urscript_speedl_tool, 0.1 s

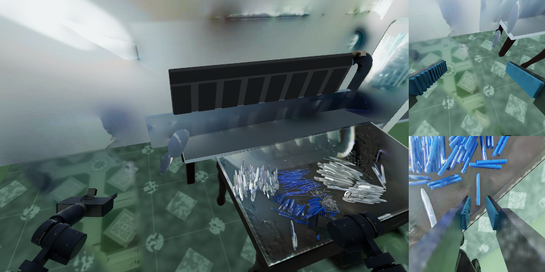R 486 804 297, 12 96 27, 91 0 -42, 22. L -409 754 428, 1 67 74, 100 0 -1, 92. Base. Camera 846, 2 68 73, 100 -2 0

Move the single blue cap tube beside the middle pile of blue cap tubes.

speedl(in_tool([0.009, -0.001, 0.061, 0.00, 0.00, 0.00]), a=5) # right
rq_move(194) # right
speedl(in_tool([0.000, 0.000, 0.000, 0.00, 0.00, 0.00]), a=5) # left
rq_move(1) # left
set_base([0.000, 0.000, 0.00])
